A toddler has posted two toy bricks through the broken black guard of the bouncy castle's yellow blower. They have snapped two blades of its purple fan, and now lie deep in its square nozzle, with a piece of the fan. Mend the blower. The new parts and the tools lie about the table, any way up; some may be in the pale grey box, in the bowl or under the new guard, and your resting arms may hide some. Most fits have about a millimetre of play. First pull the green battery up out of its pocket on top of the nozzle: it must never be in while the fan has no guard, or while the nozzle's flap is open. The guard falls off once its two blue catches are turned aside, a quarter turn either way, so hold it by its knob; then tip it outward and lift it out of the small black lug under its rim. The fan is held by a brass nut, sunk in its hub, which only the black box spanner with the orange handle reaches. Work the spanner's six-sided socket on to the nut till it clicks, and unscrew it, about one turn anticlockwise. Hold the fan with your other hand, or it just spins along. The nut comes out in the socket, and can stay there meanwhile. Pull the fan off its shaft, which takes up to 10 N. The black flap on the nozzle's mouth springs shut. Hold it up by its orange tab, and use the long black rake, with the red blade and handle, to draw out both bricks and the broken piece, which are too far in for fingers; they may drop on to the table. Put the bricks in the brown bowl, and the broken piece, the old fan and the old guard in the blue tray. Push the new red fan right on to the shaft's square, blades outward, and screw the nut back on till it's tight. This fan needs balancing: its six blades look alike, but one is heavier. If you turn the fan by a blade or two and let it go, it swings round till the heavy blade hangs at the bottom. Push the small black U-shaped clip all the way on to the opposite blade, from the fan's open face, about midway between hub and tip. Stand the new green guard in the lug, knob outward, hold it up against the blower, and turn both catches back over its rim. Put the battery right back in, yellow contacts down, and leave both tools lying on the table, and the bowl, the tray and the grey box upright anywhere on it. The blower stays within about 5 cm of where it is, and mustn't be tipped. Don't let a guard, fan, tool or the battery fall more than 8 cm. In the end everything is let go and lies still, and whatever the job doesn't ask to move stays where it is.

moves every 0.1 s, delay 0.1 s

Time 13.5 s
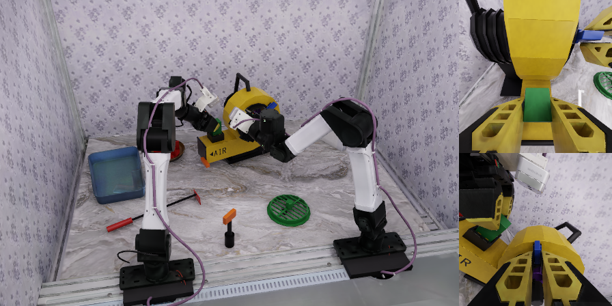C536 R507679557453501588553420529008 L487692561573559535546495411030

L500477499
L490474507500496501490
L481474515500492501490
L483481514499493501490
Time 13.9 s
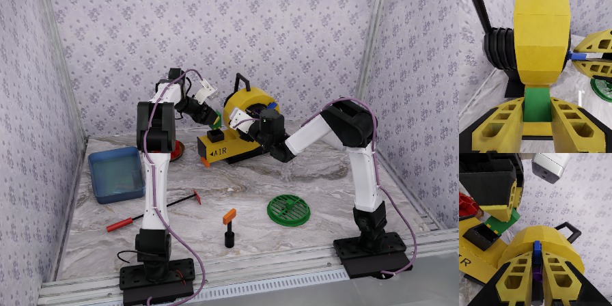C536 R507679557453501588553420529008 L486684563572559537547497412030

R500500500495500510492 L475493518498490501490
R500500500490500519492 L468502523497488502490
R500500500486499528492 L463505529497485502490
R500500500488499524492 L471503522498488502490
